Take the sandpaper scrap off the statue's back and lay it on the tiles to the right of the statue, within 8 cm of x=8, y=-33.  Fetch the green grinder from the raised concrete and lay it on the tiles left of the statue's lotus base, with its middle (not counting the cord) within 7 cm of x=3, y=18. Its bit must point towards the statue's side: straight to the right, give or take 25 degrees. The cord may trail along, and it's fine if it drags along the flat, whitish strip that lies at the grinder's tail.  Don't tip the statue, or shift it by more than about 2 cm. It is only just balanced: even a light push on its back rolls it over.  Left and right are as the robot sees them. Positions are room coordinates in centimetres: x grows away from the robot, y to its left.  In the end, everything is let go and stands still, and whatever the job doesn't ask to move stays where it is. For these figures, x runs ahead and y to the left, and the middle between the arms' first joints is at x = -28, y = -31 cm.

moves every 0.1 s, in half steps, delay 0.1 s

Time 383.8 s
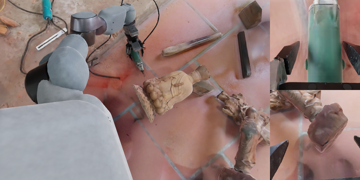C575 R599743196567558546557499418102e466678130 L503797377520587455408501461070e450674352

L493500501
L495500502
L496500503
L496500505
L496500505
L496500503
L496500503
L496500503
L496500503
L496500503
L496500503
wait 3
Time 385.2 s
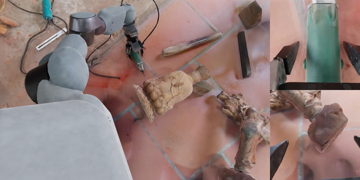C575 R599743196567558546557499418102e466678130 L502797377519588456408500461070e447673353

hold
L500488500
L500476500
L500446500
L502422496
L504398495500486500500
L510388489500472500500
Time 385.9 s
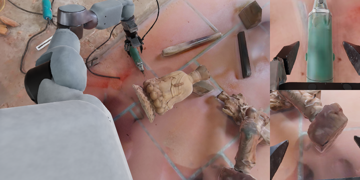C575 R599743196567558546557499418102e466678130 L502782378521588457411499455070e435663357

L510388480500464500460
L517390470500460500460
L523398453499458502467
L527402444499458502486
L533420432499462502500
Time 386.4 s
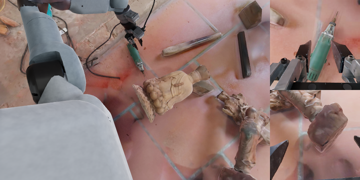C575 R599743196567558546557499418102e466678130 L508754375538588470438500422029e416639362

L518460440500480504500e484448501
L528460429498472504500e444524469
L557448419498458499500
L575444409499454497500
L575460399498456499500
